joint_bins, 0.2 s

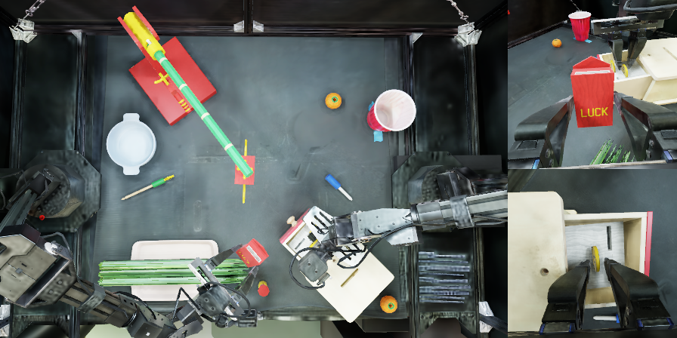R joints 14 -7 43 19 38 -44, -120 -166 85, -26 23 -94, 70 72 -2, 17. L joints -43 26 12 81 73 -126, -149 2 146, 61 -73 -30, -77 -64 -1, 49. Camera -6 4 1005, 6 -2 -100, 0 -100 2

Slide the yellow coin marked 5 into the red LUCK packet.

128 128 128 128 128 128 71 128 128 128 128 128 128 23
